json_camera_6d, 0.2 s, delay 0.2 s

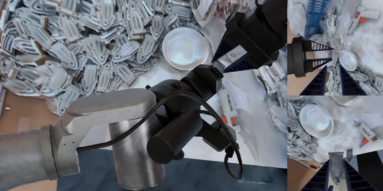R 166 -68 741, -47 37 80, 75 65 14, 32. L 125 -32 677, 52 -26 81, -59 58 56, 31. Camera 832, 14 -22 -97
{"right": {"position": [0.166, -0.068, 0.741], "rotation": [0.471, -0.665, 0.579, 0.747, 0.650, 0.140], "gripper": 0.032}, "left": {"position": [0.125, -0.032, 0.677], "rotation": [0.620, 0.772, -0.142, -0.592, 0.578, 0.562], "gripper": 0.031}}

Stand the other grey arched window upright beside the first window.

{"right": {"position": [0.166, -0.068, 0.741], "rotation": [0.470, -0.666, 0.579, 0.747, 0.650, 0.141], "gripper": 0.021}, "left": {"position": [0.140, -0.039, 0.700], "rotation": [0.618, 0.774, -0.139, -0.594, 0.575, 0.562], "gripper": 0.030}}
